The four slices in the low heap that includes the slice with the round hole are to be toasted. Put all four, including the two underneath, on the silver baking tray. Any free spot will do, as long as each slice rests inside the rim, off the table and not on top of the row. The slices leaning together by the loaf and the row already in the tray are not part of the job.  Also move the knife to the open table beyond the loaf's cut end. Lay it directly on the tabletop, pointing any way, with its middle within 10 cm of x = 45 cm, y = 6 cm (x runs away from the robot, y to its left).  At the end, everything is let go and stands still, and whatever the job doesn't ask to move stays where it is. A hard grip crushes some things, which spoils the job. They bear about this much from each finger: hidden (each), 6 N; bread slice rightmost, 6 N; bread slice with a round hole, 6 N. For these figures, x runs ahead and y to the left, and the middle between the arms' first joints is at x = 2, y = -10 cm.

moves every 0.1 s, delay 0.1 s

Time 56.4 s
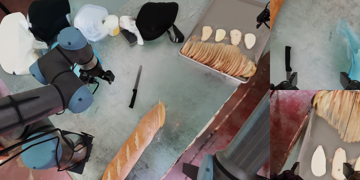C568 R658680403500600500404500528088 L444667331500600500402500522087

hold
hold
hold
hold
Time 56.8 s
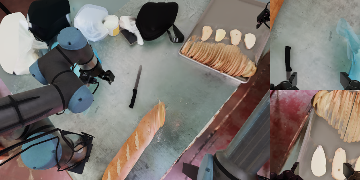C568 R658680403500600500404500528088 L444667331500600500402500522087

hold
hold
hold
hold
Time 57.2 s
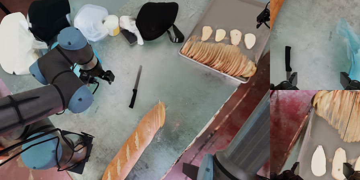C568 R658680403500600500404500528088 L444667331500600500402500522087

done
